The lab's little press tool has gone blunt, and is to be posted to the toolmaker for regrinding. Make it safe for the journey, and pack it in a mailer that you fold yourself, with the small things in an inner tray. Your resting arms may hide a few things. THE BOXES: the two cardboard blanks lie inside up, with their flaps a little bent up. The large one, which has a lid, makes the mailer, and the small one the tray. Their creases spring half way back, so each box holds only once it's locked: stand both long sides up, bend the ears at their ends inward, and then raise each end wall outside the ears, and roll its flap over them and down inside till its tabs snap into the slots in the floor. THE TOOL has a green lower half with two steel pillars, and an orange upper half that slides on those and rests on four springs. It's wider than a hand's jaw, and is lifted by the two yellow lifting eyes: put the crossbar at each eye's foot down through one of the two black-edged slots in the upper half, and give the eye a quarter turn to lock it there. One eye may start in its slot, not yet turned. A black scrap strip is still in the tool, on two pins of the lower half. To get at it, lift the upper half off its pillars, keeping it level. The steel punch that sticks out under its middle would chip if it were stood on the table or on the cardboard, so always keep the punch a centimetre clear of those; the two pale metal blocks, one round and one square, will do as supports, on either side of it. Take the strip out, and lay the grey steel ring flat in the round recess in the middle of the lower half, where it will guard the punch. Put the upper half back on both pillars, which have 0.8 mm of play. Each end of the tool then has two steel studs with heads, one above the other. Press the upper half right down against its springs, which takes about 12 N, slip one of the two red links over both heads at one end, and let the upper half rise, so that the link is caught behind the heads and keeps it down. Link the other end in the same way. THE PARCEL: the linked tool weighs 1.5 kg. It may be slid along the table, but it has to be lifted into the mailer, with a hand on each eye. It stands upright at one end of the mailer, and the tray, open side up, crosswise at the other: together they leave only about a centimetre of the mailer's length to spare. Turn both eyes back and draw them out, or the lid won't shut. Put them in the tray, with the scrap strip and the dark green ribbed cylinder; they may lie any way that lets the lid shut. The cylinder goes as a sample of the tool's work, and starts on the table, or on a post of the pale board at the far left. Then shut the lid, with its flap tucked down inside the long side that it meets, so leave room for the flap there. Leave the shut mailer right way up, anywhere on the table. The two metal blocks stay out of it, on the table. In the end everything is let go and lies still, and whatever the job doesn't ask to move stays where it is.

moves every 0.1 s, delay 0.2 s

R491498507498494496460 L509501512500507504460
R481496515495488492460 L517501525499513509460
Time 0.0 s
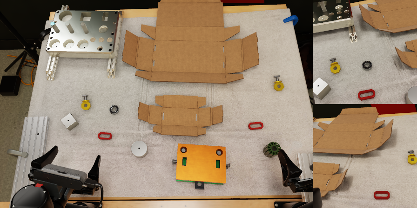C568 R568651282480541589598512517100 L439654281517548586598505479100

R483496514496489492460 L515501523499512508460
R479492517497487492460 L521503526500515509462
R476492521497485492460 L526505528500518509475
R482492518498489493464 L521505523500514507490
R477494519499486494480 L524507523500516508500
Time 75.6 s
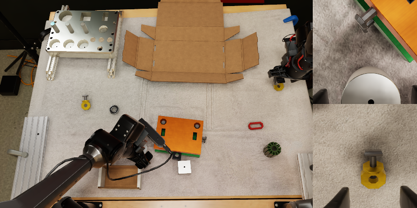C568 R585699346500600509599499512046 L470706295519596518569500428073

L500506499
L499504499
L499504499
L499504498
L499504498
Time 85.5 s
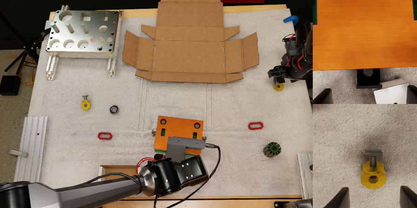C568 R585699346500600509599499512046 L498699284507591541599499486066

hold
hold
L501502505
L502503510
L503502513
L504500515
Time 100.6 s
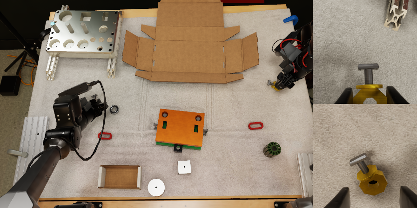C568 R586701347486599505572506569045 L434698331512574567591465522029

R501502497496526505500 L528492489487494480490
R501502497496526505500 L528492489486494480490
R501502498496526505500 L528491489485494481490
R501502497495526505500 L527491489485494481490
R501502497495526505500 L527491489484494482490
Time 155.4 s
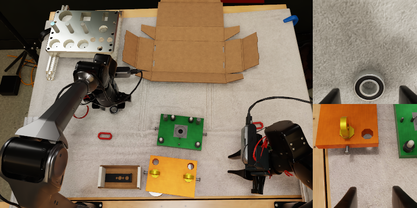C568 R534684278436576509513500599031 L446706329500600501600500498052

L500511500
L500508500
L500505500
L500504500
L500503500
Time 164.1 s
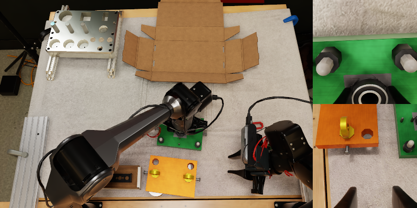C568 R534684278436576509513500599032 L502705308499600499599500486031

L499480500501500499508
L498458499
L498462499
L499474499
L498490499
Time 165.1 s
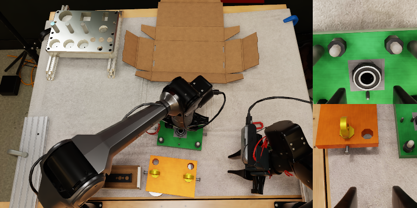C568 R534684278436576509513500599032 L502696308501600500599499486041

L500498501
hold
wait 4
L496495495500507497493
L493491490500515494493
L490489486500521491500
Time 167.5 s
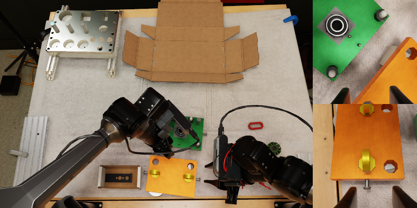C568 R517687271436577507511500599032 L490682292534594496555477420035

R491497503 L492504485506518490500
R495496504 L490506482507521488500
R496497504 L489508481508522487500
R496497504 L490509481509521487500
R497497504 L490509481510521486500
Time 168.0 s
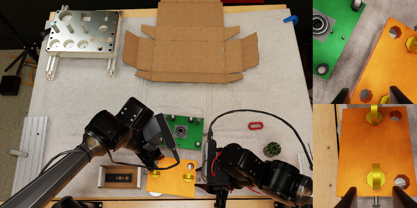C568 R512688270436577507512500599032 L485683286545589494529480406035

R497498503 L491508483510520487500
R498499502 L492507485509517488500
L494506487507514490500
L498505491504510493500
L499504493503508494500
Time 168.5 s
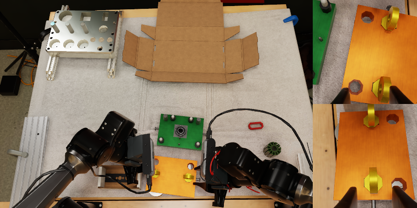C568 R511688271436576509513499599032 L481685280555583493504489401035

L498504493503507494500
L497504492504507494500
L497505491504508494500
L497505491504508493500
L498504493503507494500
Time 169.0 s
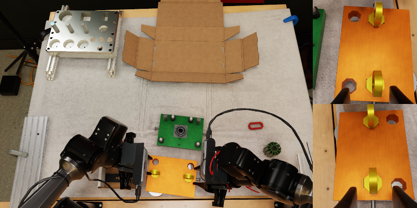C568 R511688271436576509513499599032 L479686277560580493493496400035

L500503495501504496500
L501502497500502497500
L502502498
L502502498
L501502498
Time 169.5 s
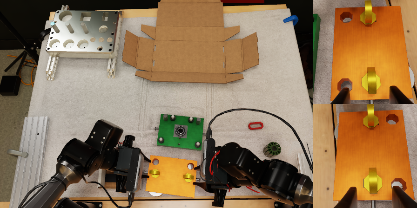C568 R511688271436576509513499599032 L478687276562578492487500401035

L501502498
L501501498
hold
hold
hold
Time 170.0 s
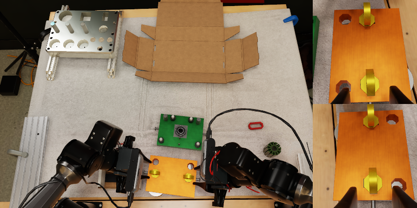C568 R511688271436576509513499599032 L479687275564577492487500401035

R496506500 L505510499
R493511501 L509519498
R494511501 L509518498
R495512501 L509517499
R497514499 L509515500
R497515499 L509516500
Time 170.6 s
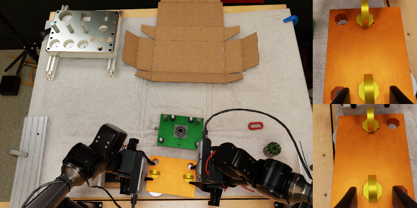C568 R508689271435576509512499599032 L481692274565576491486500401035

R498514499 L507514500
R500510499 L504510501
R501510499 L502505501
R501511498 L500503501
R500512498 L500503500
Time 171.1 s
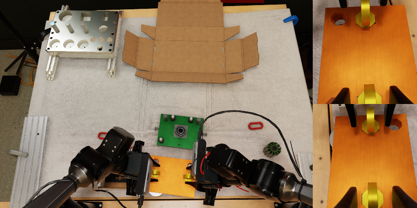C568 R506692272435576509512499599032 L484696274565575491486500401035

R499513499 L500503500
R499513499 L499503500
R501510499 L499502500
R503507498
R504506498
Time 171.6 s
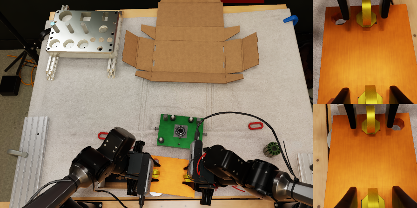C568 R504696272435576509512499599032 L484696274564576492487500401035

R504506498
R504505498 L500500500500501500466
R505505498 L500500500500501500466
R504504498 L500500500500501500480
R503503499 L500499500500501500492
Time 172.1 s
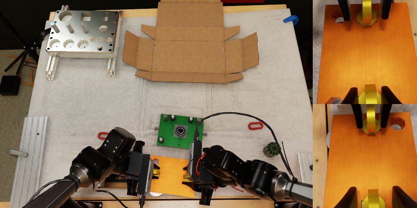C568 R504696272435576509512499599032 L484697274564577492487500401014

L500499500500500500492
L500499500500500500492
R500500500500501500468
R500500500500501500468
R500500500500501500483
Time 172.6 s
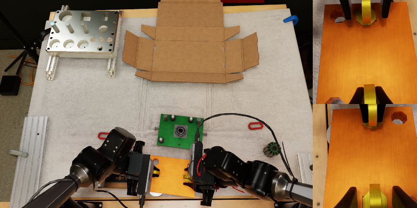C568 R505697272436576509513499599025 L484697274564577492487500401009

R500499500500500500493
R500499500500500500493
R500499500500500501493
hold
hold
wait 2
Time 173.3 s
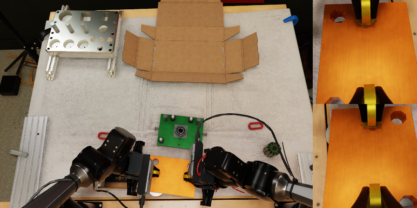C568 R505697272436576509513499599008 L484697274564577491487500401009

R500492500 L500492500
R501484499 L501483500
R501477499 L501476500
R501472500 L500473501
R500471500 L500472501
R500471500 L500471501
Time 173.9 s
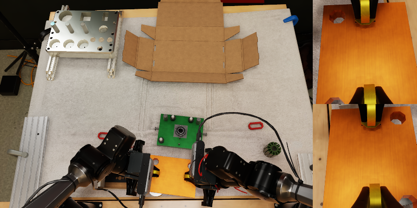C568 R505692271435576509513499599008 L484692274563577490486499401009

R500479500 L500480501
R500487500 L500488501
R500493500 L500494501
R500495500 L500495502
R500495500 L500495502
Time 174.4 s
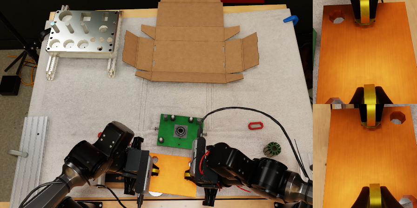C568 R505686271436576509513499599008 L484686274563577490486499401009

R499496501 L500496502
R499497501 L500497501
R500498501 L500498501
L500498501
L500499502
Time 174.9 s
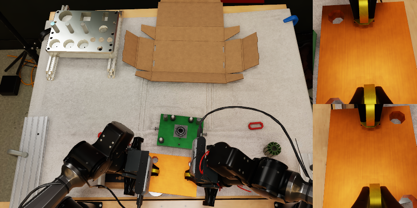C568 R505685271436576509513499599008 L484685274563577490486499401009

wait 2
R502500512 L503499513
R505500523 L505499523
R506500530 L507500531
R507502531 L507502532
R507503531500499499493 L507502532500502499492
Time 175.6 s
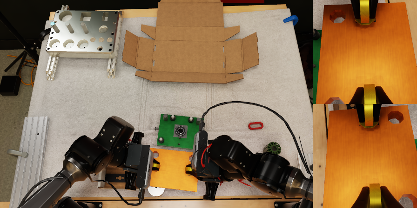C568 R507684277435576510515499599008 L485684280563577492488500401009

R507503532 L508502532
R507503532 L508502533
R507503532 L508502533500502500492
R507502531500499499493 L508501532
R507502531 L507501531
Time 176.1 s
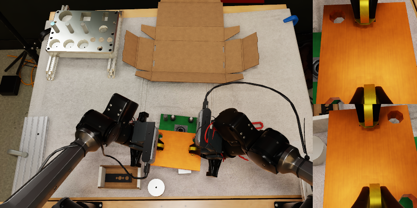C568 R509684290436576511516499599008 L488684292563577492487500401009

R504502520 L505501521
R504502518 L504501518
R504503517 L504502516499502499492
R504503518 L504502517
R503503514 L503502513
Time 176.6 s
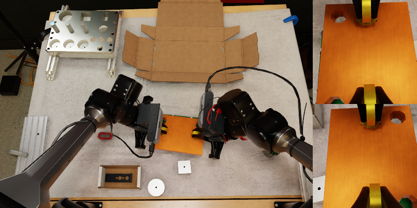C568 R512684301436576511516499599008 L491684304563577491486500401009

R502506509 L502505509
R501509506 L501508505
R501510505 L501509504
R501510506 L501509506
R501510507 L501509507
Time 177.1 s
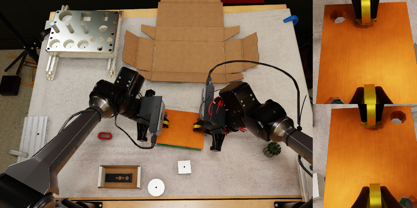C568 R513686304436577510515500599008 L492685307563577490485499401009

R501511507 L501509507
R501509506 L501508506
R501507504 L501505504
R500505502 L501503503
R500504501 L500502502
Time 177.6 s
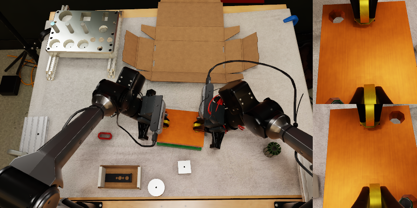C568 R513688306437577510515500599008 L492688309563577489485498401009

R500504501 L500502502
R500503501 L500502502
R500503500
R500502499
hold
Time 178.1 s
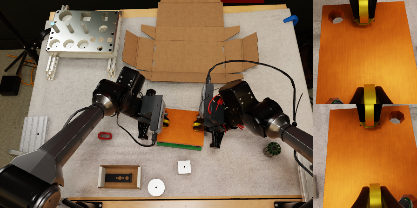C568 R513689307436576510515500599008 L492689309563577490485499401009

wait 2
R500501499 L501500499
R500502499 L502501499
R500505499 L502504499
R500508500 L501507499
R500507500 L501506498
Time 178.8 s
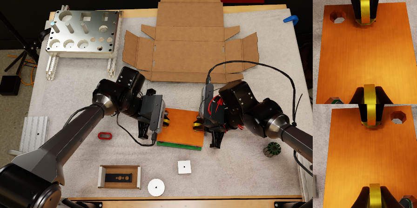C568 R513689307436576510515500599008 L492689310563577490485499401009

R500507500 L501507498
R500507500 L501507498
R500506500 L501506498
R500507500 L501507498
R500508500 L501509498
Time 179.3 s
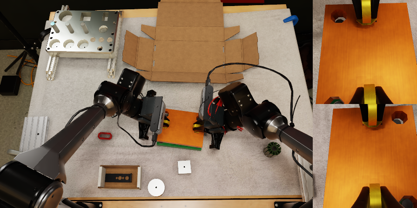C568 R513692307436576510515500599008 L492692310563577490485500401009

R500507500 L501507499
R500505499 L501504499
R500502499 L501502498
R500502499 L501502498
R500502499 L501502498
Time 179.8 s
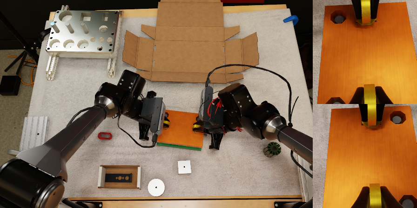C568 R513694307436576510515499599008 L492693310563577490485500401009

R500502499 L501502498
R500502499 L501502498
R500502499 L500502498
L500502498
L500502498
L500502498
L499502498
L499502498
L499501499
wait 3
R500501500500501500525 L499501499500500500524
R500501500500501500525 L500501499500500500524
R500501500500501500518 L500501499500500500518
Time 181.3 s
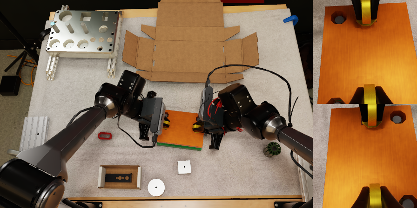C568 R513694307436576510515499599011 L492693310564576490485500401011

hold
R499498501
R499498501
R500498501
hold
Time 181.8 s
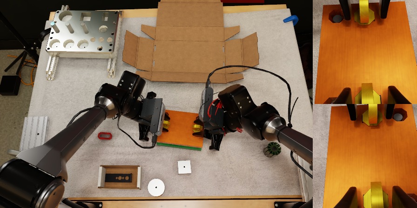C568 R513695307436576510516500599032 L492694310564577490485500401032

hold
R510482501501499497508 L495483501500500502500
R521466500500499495508 L491465501500500503500
R528465501500498488500 L500462501502500509500
R533471504500497482500 L510466499504500515500
R535483504499496478500 L520481497504500519468
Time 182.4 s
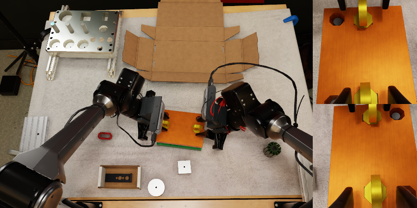C568 R516690306439579510515500599039 L491689309562578489485498401032

R538490504499496476500 L525490495504499521468
R539496504499495476500 L526499495503498521483
R539501504498495475500 L525507496503498522500
R539506504497496475500 L520521497502498519500
R539508505498496475500 L516531498502498516500
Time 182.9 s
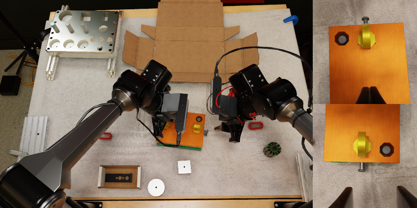C568 R531683308467594507508496600039 L501683309539592494484500401000

R537512505498496475500 L509524499502499510500
R536514505498496475500 L505512502502499505500
R534517505498496475500 L503500503
R533518505498496476500 L502497503
R522512503498496483500 L502497503
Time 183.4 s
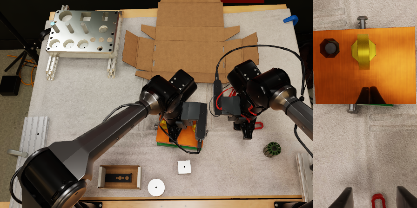C568 R545689310500600504502496600039 L504692307526597494486498401000

R519510503498496485500 L502497503
R518510502498497486500 L502498502
R519511502498497485500 L502498501
R514507501498497489500
R512506499498497491500
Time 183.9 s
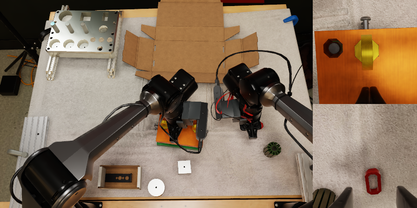C568 R554694312522597504498496600039 L505692308525597496486499401000

R510506498497497491500
R510507498497498491500
R510507498497498492500
R510506498498498492500
R510506498498498492500
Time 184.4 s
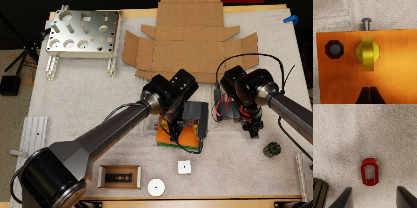C568 R557696313531595504496497600039 L505691308525597496486500401000

R510506497497498492500
R507505497497498495500
R504503497498499497500
R503502497498499498500
R502501498
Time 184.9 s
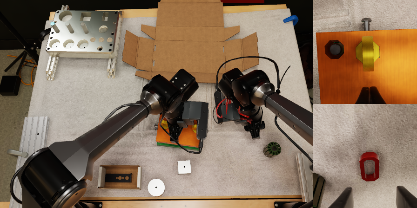C568 R560698313538592504494498600039 L505691308525597496486500401000

R502501498
R502501498
R502501498
R501500498
hold
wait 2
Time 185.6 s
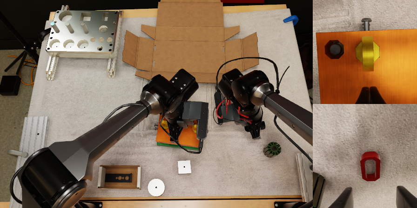C568 R560698313539592504494499600039 L505691308525597496486500401000

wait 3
R503508500
R505515500
R507519499500499500500
R505515502
R504512504
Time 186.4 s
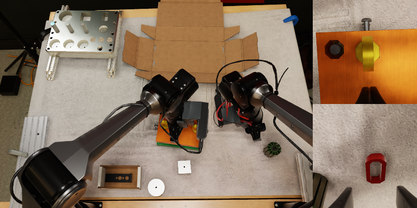C568 R561701312540591502492501600039 L505691308525597496486500401000

R503511504
R504511503
R504511503
R504510503
R503510504
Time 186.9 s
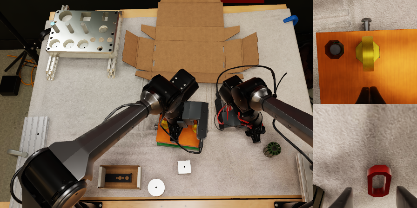C568 R562706311540591502491501600039 L505691308525597496486500401000

R503509503
R503506503
R502503503
R502502503
R502501503
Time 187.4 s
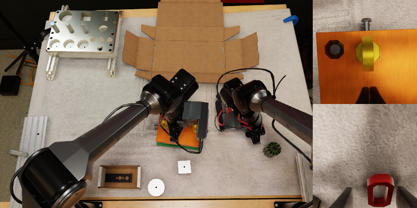C568 R563709311540592502491501600039 L505691308525597496486500401000

R502501503
R501501502
R501501501501500500461
R500500501500500500461
R500500500500500500475
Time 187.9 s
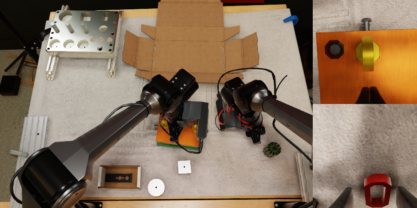C568 R563709312540592503492500600032 L505691308525597496486500401000

R500500500500500500479
R500500500500500500479
R500500500500500500479
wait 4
R495486499500500504490
R490472497500501508490
R490474498500501507490
R487479497500502513490
